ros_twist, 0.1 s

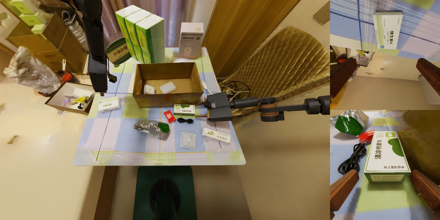R 553 -177 33, 5 88 -48, 100 -8 -3, 62. L 615 282 155, -10 43 -90, -97 -25 -1, 71. Base. Head 0 66. Camera 346 -1 494, 41 0 -91, 0 -100 0

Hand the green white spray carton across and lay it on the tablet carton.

right_twist: {linear: {x: 0.000, y: 0.032, z: -0.002}, angular: {x: 0.01, y: 0.01, z: 0.02}}
right_gripper: {position: 0.061}
left_twist: {linear: {x: 0.000, y: 0.000, z: 0.000}, angular: {x: 0.00, y: 0.00, z: 0.00}}
left_gripper: {position: 0.072}
cmd_vel: {linear: {x: 0.000, y: 0.000}, angular: {z: 0.00}}
head: {pan: 0.00, tilt: 0.00}
